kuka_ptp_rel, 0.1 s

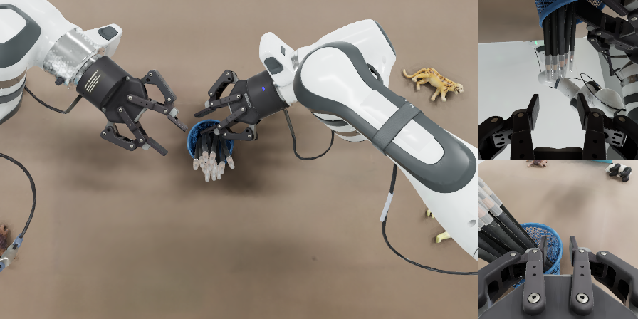R joints -1 49 32 -80 45 121 -111, 604 69 102, -28 84 -47, 95 32 0, 31. L joints -6 44 -4 -72 -60 68 -40, 557 117 198, -61 -76 -20, 72 -65 26, 50. Camera 437 13 883, 12 -1 -99, -1 -100 1

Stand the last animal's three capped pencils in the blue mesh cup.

R: PTP_REL {A1 -0.60, A2 -1.45, A3 -0.20, A4 -0.50, A5 -0.15, A6 -0.94, A7 0.58}
R: GRIP(31.8)
L: PTP_REL {A1 -0.24, A2 -2.17, A3 1.48, A4 -1.02, A5 2.78, A6 1.01, A7 1.35}
L: GRIP(50.6)
